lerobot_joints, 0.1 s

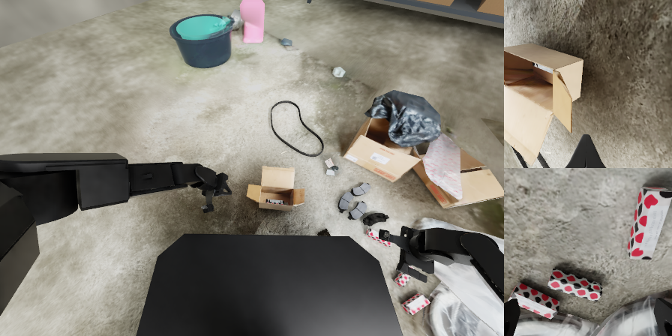R joints 19 40 -5 -83 3 62 48, 267 -460 130, -7 -11 -99, 88 -47 -1, 98. L joints 48 -37 -100 75 -61 -7 29, 474 135 156, -2 -58 -82, 1 82 -58, 0. Torso joints 323. Base. Camera 216 27 774, 51 3 -86, 2 -100 -2
{"right_j1.pos": 19.0, "right_j2.pos": 40.1, "right_j3.pos": -5.2, "right_j4.pos": -82.6, "right_j5.pos": 3.2, "right_j6.pos": 62.5, "right_j7.pos": 47.8, "right_grip.pos": 98, "left_j1.pos": 47.9, "left_j2.pos": -37.2, "left_j3.pos": -99.6, "left_j4.pos": 74.9, "left_j5.pos": -60.8, "left_j6.pos": -6.5, "left_j7.pos": 29.4, "left_grip.pos": 0, "t1.pos": 323.1, "forward.pos": 0.0, "left.pos": 0.0, "turn_left.pos": 0.0}

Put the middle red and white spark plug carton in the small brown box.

{"right_j1.pos": 21.6, "right_j2.pos": 39.3, "right_j3.pos": -8.5, "right_j4.pos": -81.7, "right_j5.pos": 1.9, "right_j6.pos": 59.4, "right_j7.pos": 48.0, "right_grip.pos": 100, "left_j1.pos": 47.9, "left_j2.pos": -37.2, "left_j3.pos": -99.6, "left_j4.pos": 74.9, "left_j5.pos": -60.8, "left_j6.pos": -6.5, "left_j7.pos": 29.4, "left_grip.pos": 0, "t1.pos": 323.1, "forward.pos": 0.0, "left.pos": 0.0, "turn_left.pos": 0.0}
